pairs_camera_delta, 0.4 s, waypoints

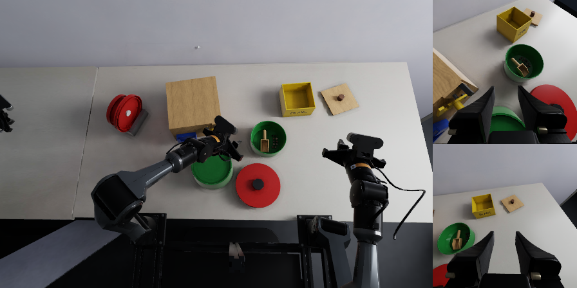R 395 2 794, 20 -52 83, 97 20 -11, 36. L 60 -15 933, 56 -20 81, 72 60 -35, 40. Camera 1031, -5 -30 -95

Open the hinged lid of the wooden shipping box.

R: position x=-17 y=-21 z=+13 rotation rx=-3.8 ry=-2.8 rz=-0.9 grip=+1 | L: position x=+14 y=-6 z=-2 rotation rx=+16.3 ry=-2.0 rz=+8.8 grip=+7
